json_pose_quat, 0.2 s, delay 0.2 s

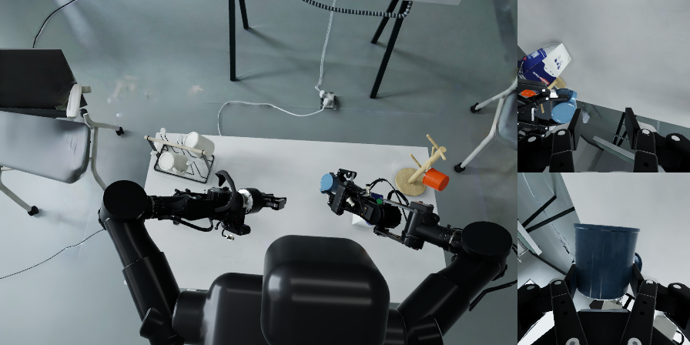R 445 -156 172, 63 40 -66, -77 23 -59, 60. L 371 17 197, 35 -61 -71, 39 78 -48, 49. Camera -9 49 1222, 42 3 -91, 5 -100 -1
{"right": {"position": [0.445, -0.156, 0.172], "rotation": [0.403, -0.616, 0.673, -0.072], "gripper": 0.060}, "left": {"position": [0.371, 0.017, 0.197], "rotation": [0.234, 0.139, 0.915, -0.297], "gripper": 0.049}}

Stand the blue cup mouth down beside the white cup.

{"right": {"position": [0.411, -0.106, 0.168], "rotation": [0.403, -0.674, 0.618, -0.025], "gripper": 0.019}, "left": {"position": [0.383, -0.050, 0.201], "rotation": [0.255, 0.150, 0.883, -0.363]}}
